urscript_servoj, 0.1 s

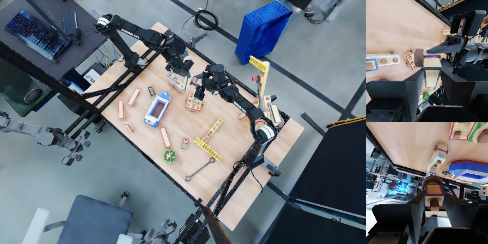R joints -19 109 78 -3 -27 150, 122 66 187, -15 84 -52, -94 -28 -19, 31. L joints 21 74 61 -32 9 -80, 101 102 223, 10 -69 -71, 7 -71 70, 31. Camera -271 -193 1109, 18 16 -97, 65 -76 0
servoj([-0.3383, 1.9076, 1.3684, -0.0589, -0.4642, 2.6200]) # right
rq_move(156) # right
servoj([0.3637, 1.2970, 1.0696, -0.5622, 0.1524, -1.3876]) # left
rq_move(155) # left

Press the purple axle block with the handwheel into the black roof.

servoj([-0.3358, 1.9040, 1.3601, -0.0362, -0.4702, 2.6228]) # right
rq_move(255) # right
servoj([0.3678, 1.2818, 1.0660, -0.5732, 0.1592, -1.3802]) # left
rq_move(255) # left
